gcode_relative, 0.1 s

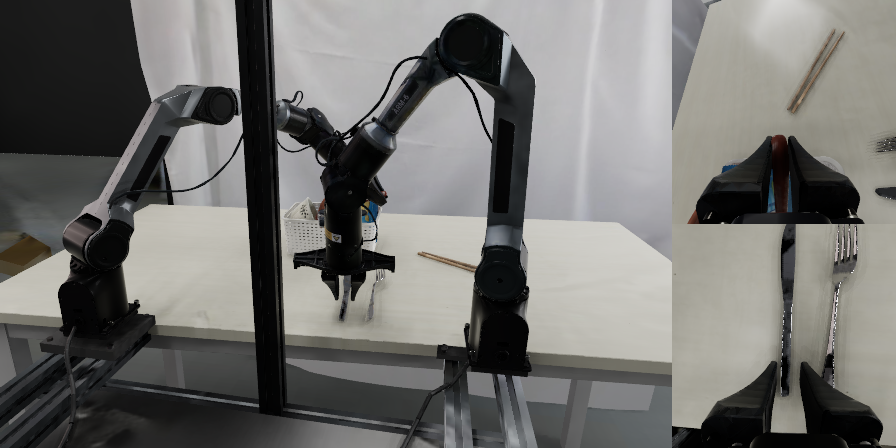R 131 -68 43, 36 2 -93, 6 -100 0, 21. L 421 -109 135, 17 -68 -72, -96 5 -27, 12. Camera -616 -167 413, 94 14 -31, 15 -99 0

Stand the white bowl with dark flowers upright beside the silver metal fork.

T1 G91 G1 X0.0 Y0.0 Z0.0 A0.0 B0.0 C0.0 S20.7
T2 G91 G1 X-2.5 Y3.4 Z12.9 A1.3 B-0.7 C0.5 S0.0
